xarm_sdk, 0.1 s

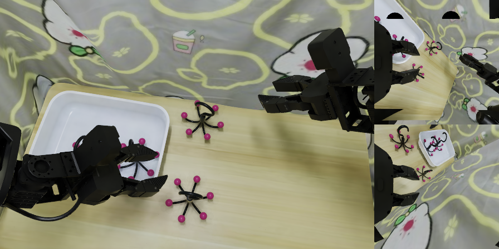R 477 -138 221, 39 49 -78, 78 -63 -1, 46. L 272 95 202, 35 -55 -76, -83 -55 1, 49. Camera 157 10 772, 36 5 -93, 14 -99 0
right.set_servo_cartesian([476.8, -138.3, 221.1, -179.5, -38.4, 50.8])
right.set_gripper_position(366)
left.set_servo_cartesian([271.9, 94.8, 201.6, 179.1, -40.8, -56.0])
left.set_gripper_position(386)

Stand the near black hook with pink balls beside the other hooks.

right.set_servo_cartesian([484.1, -181.9, 226.7, -180.1, -35.4, 46.0])
right.set_gripper_position(372)
left.set_servo_cartesian([283.1, 117.8, 203.5, 179.9, -37.8, -45.2])
left.set_gripper_position(428)
